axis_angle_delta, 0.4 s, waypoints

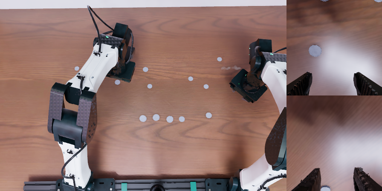R 328 -292 76, 2 0 -100, -71 -70 -2, 38. L 400 136 76, 6 -2 -100, -28 -96 0, 40. Camera 30 25 906, 33 4 -94, 0 -100 -4

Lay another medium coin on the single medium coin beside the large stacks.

right position: 3.9 -7.7 0.4; rotation: -0.05 0.01 1.00 26.4; gripper: 3.8
left position: 1.4 3.2 -4.0; rotation: 0.19 0.57 0.80 6.3; gripper: 4.1
